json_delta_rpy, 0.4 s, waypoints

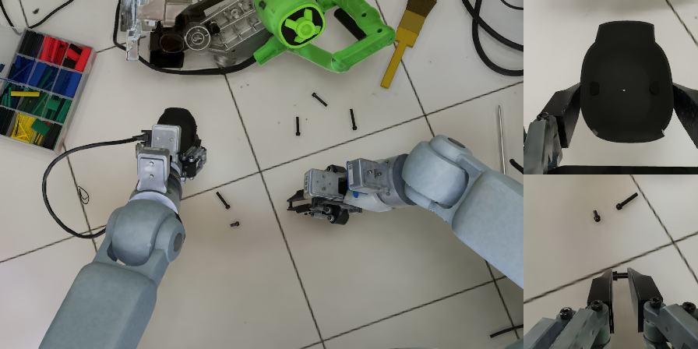R 333 -138 53, 21 62 -76, 94 -34 -1, 14. L 506 7 55, 62 -26 -74, -39 -92 0, 67. Camera 119 -9 1330, 21 -7 -97, -33 -94 0

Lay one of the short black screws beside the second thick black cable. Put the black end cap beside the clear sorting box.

{"right": {"position": {"x": 22.7, "y": -73.4, "z": -3.3}, "rotation": {"roll": -4.9, "pitch": 1.8, "yaw": -4.2}, "grip": 0.00}, "left": {"position": {"x": -6.3, "y": 21.6, "z": -4.2}, "rotation": {"roll": 0.0, "pitch": 0.1, "yaw": 0.0}, "grip": 0.55}}
